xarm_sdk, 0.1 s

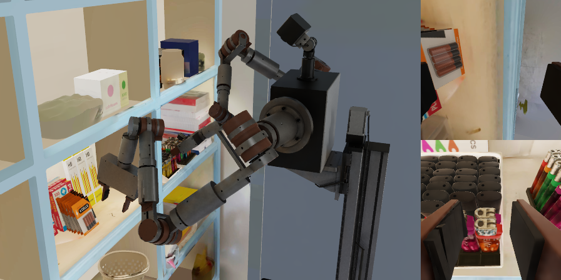R 499 -88 100, 82 1 -58, 1 -100 1, 31. L 459 439 120, 31 -2 -95, -95 3 -31, 72. Camera -332 1594 830, 35 -87 -34, -93 -37 0
right.set_servo_cartesian([499.4, -88.4, 99.6, 179.4, -54.7, 1.2])
right.set_gripper_position(365)
left.set_servo_cartesian([459.2, 439.4, 120.5, -162.2, -0.7, -92.3])
left.set_gripper_position(848)

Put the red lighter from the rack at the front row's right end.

right.set_servo_cartesian([499.5, -88.4, 99.6, 179.4, -54.7, 1.2])
right.set_gripper_position(438)
left.set_servo_cartesian([459.2, 439.5, 120.5, -162.2, -0.7, -92.3])
